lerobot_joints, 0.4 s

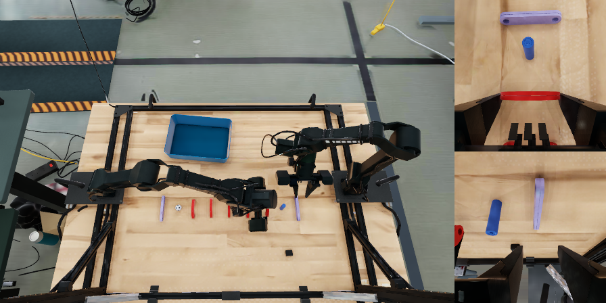R joints -17 86 46 -62 -36 68, -45 -254 88, -64 0 -77, 0 -100 -1, 32. L joints -9 142 115 -34 -6 173, -74 -131 36, 3 -50 -87, -100 1 -4, 71. Camera -289 18 1036, 40 -1 -92, -1 -100 1
{"right_j1.pos": -17.4, "right_j2.pos": 86.0, "right_j3.pos": 45.6, "right_j4.pos": -61.7, "right_j5.pos": -36.3, "right_j6.pos": 68.1, "right_grip.pos": 40, "left_j1.pos": -8.9, "left_j2.pos": 141.6, "left_j3.pos": 115.2, "left_j4.pos": -33.9, "left_j5.pos": -6.0, "left_j6.pos": 173.5, "left_grip.pos": 90}

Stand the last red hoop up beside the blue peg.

{"right_j1.pos": -17.4, "right_j2.pos": 86.0, "right_j3.pos": 45.6, "right_j4.pos": -61.7, "right_j5.pos": -36.3, "right_j6.pos": 68.1, "right_grip.pos": 40, "left_j1.pos": -8.8, "left_j2.pos": 142.3, "left_j3.pos": 114.1, "left_j4.pos": -32.0, "left_j5.pos": -5.7, "left_j6.pos": 173.5, "left_grip.pos": 38}
